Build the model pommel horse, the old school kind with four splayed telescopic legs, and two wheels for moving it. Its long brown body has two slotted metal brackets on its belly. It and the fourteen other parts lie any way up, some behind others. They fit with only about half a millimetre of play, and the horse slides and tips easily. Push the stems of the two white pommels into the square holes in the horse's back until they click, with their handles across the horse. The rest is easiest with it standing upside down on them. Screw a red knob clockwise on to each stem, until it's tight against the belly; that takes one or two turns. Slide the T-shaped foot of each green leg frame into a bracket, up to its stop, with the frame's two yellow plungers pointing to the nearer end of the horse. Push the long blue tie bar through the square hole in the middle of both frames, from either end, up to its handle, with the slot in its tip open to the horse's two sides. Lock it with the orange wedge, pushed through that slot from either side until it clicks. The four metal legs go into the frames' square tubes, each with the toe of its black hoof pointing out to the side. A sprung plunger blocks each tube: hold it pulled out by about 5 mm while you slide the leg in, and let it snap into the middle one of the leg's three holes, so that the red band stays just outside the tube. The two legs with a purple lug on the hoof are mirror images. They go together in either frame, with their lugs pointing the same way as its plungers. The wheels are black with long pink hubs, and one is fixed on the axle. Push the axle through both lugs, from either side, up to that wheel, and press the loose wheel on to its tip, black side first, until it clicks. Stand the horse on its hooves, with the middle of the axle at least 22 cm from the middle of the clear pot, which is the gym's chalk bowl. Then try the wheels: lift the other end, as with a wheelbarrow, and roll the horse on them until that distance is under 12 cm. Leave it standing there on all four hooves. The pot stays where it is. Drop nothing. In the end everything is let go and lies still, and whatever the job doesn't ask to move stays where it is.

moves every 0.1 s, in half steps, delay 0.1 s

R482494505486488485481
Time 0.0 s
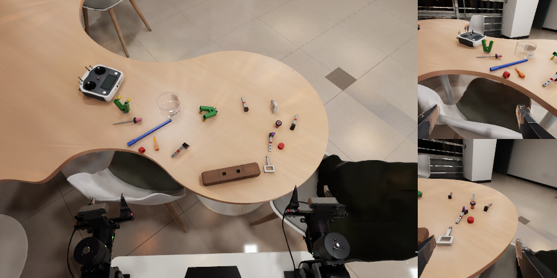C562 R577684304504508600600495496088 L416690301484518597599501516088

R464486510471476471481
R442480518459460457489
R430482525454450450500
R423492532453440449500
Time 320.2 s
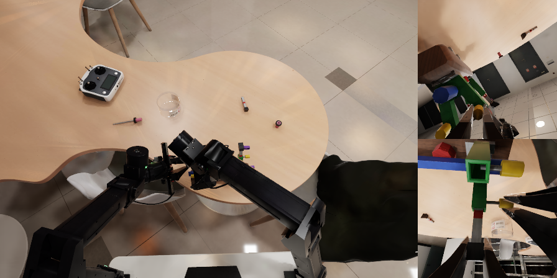C562 R489679333492585552401499487016 L482692330581544539488448585011

hold
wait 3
L500500500500500500514
L500500500500500500513
L500500500500500500510
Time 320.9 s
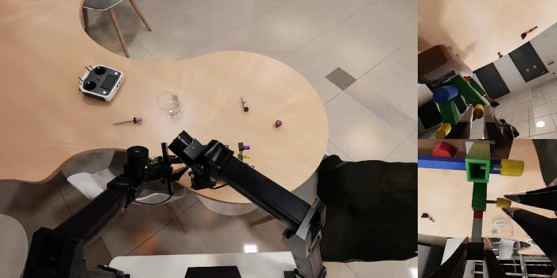C562 R489679334493584553401500487016 L482692329581545538488449585022

hold
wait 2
R500502500
R499504497
R499504497
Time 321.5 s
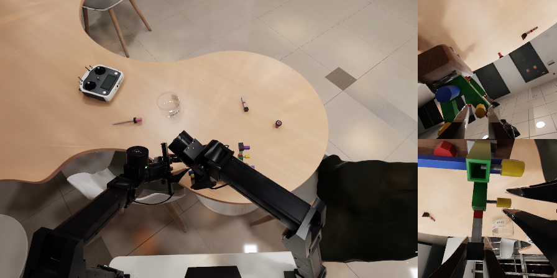C562 R489679334493584554401500487016 L482692330581545539488449585022

R499506497
R499506497
R499508497
R499508497
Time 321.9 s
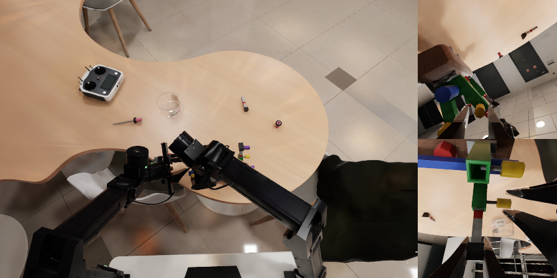C562 R489679333492584554401499487016 L482692330581544539488448585022

R498506499
R498506499
R499506497
R498506499
R498506499
R498506499
R499506497
R499504497
R498504499
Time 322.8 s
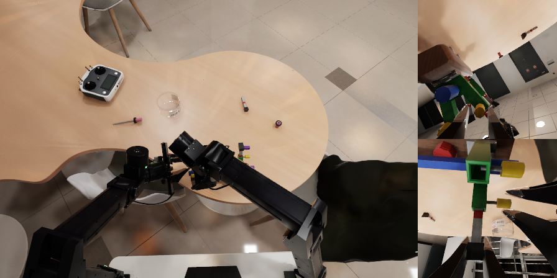C562 R489679333492584554401499487016 L482692330581544539488448585022

R498504499
hold
hold
hold
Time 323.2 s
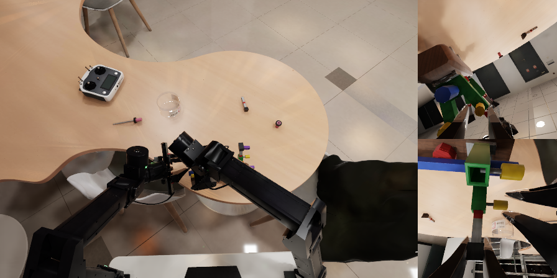C562 R489680333493584553401499487016 L482692330581544539488448585022

R501500498498500499519
R501500498498500499519
R500500500500502500514
R499494502
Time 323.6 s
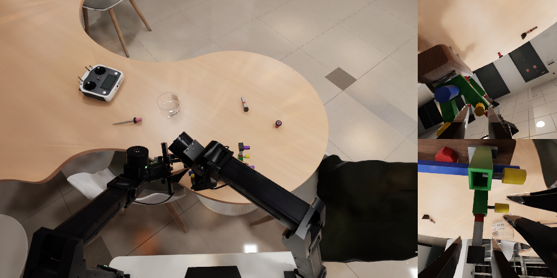C562 R489680333493585552401500487033 L482692330581544539488448585022

R499494502
R499496502
R499496502
R501472488
R504446473
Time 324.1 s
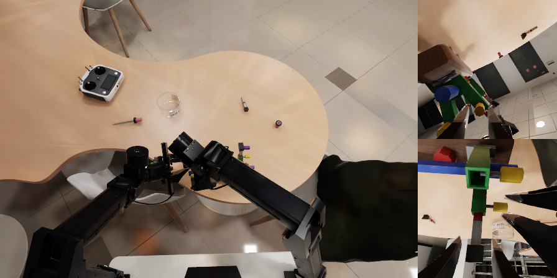C562 R489679333493585553401499488033 L482692330581544539488448585022

R513428487500522517500
R521420512499544533500
R529422532498560545500
R530430535495566550500
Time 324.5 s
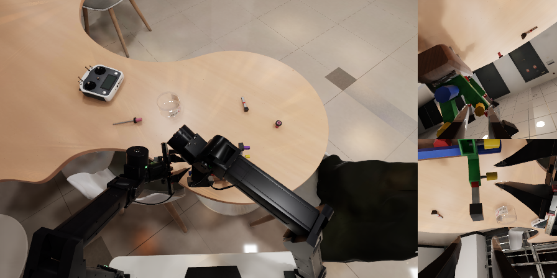C562 R490665333490582556401485504033 L482692330581544539488448585022

R528450536493568553500
R532462539492568555500
R531486550492568558500 L472486488507504505500
R528504558491566559500 L444472479512506511500
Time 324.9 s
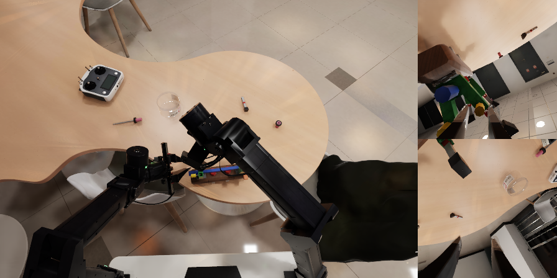C562 R497654342488579560426452548033 L480690329581544539489447584022

R526520568493566563500 L449478487533516530500
R527526574495566564500 L471496497551524547500
R533530576497564565500 L478502507561532556500
R537528574498564567500 L478500511563534560500
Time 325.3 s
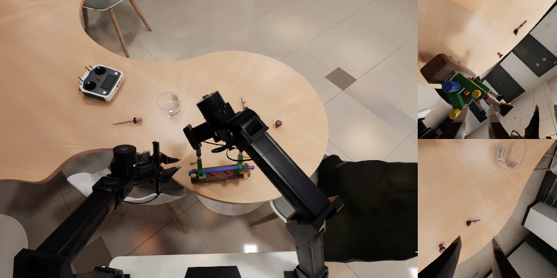C562 R504661355486577562473436572033 L473686329575551542512426566022

R544526571500564568500 L477500509562538562500
R546524568502562569500 L477500506560538565500
R553528565503562570500 L473500504557542565500
R555528564502560572500 L472496502554544566500
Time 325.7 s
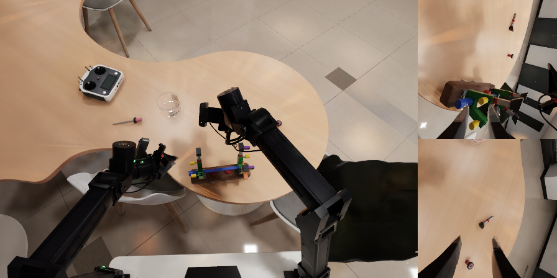C562 R513669366484572567521436574033 L470685330566559546549419533022

R554544570502558572500 L471496500550548565500
R552558577505556571500 L470496499549548567500
R542580580505550564500 L469496496543552568500
R538596579504546558500 L467494495542552570500
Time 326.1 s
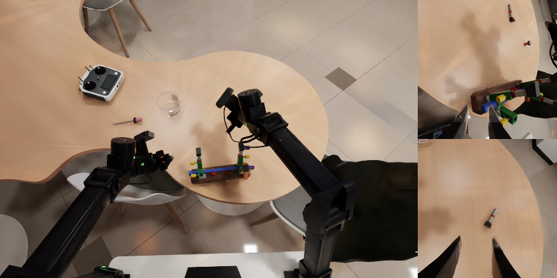C562 R526682381484564575574457552033 L465683331553569549583446486022

R538602572505540557500 L470492491535550562500
R544600566506540555500 L471494490529546556500
R543588554507534551500 L475494490523540547500
R541576543507530546500 L478496493519534540500
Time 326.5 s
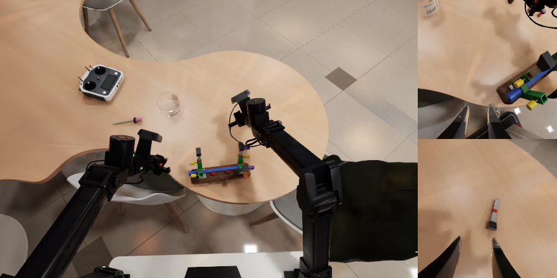C562 R535704392486559580594483530033 L460681329543575550586482453022

R530554527507522536500 L483496493513526531500
R524538519507516529500 L485496494511522527500
R509514511505508518500 L491498496506512516500
R502500508503502509500 L495502497502506508500
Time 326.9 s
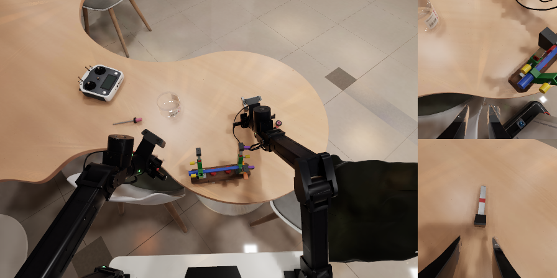C562 R540713396486555583598499517033 L458680328539578550580498441022

R497494505
R496496502
hold
hold
